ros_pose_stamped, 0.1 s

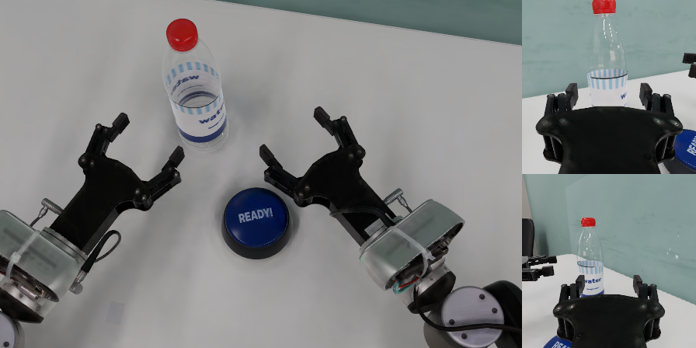R 589 4 139, 74 68 1, 68 -74 0, 69. L 573 170 132, 88 -47 -1, -47 -88 0, 69. Camera 252 11 820, 39 4 -92, 9 -100 -1
right_pose: {position: {x: 0.5888, y: 0.0036, z: 0.1387}, orientation: {x: -0.658, y: -0.254, z: -0.660, w: 0.258}}
right_gripper: {position: 0.0688}
left_pose: {position: {x: 0.5732, y: 0.1695, z: 0.1315}, orientation: {x: 0.688, y: -0.172, z: 0.684, w: 0.169}}
left_gripper: {position: 0.0690}

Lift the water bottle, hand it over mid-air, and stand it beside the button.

right_pose: {position: {x: 0.5888, y: 0.0036, z: 0.1387}, orientation: {x: -0.657, y: -0.255, z: -0.661, w: 0.258}}
right_gripper: {position: 0.0692}
left_pose: {position: {x: 0.5639, y: 0.1720, z: 0.1418}, orientation: {x: 0.687, y: -0.171, z: 0.686, w: 0.171}}
left_gripper: {position: 0.0696}
